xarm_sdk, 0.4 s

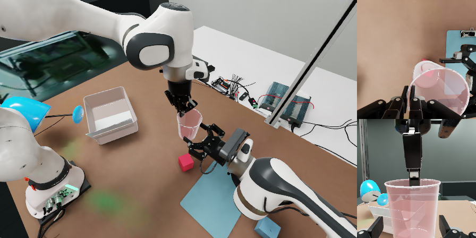R 454 213 259, -3 100 3, 100 3 0, 88. L 457 270 309, 0 -6 -100, 2 -100 6, 8. Camera 155 -2 772, 46 43 -77, 69 -72 0
right.set_servo_cartesian([454.2, 213.1, 258.8, -8.7, -88.2, -79.4])
right.set_gripper_position(850)
left.set_servo_cartesian([456.7, 270.4, 308.8, 176.5, 0.3, 1.4])
left.set_gripper_position(73)

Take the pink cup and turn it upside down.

right.set_servo_cartesian([456.7, 232.6, 259.9, -14.5, -87.9, -73.8])
right.set_gripper_position(849)
left.set_servo_cartesian([456.7, 270.4, 308.8, 176.5, 0.2, 1.3])
left.set_gripper_position(1)
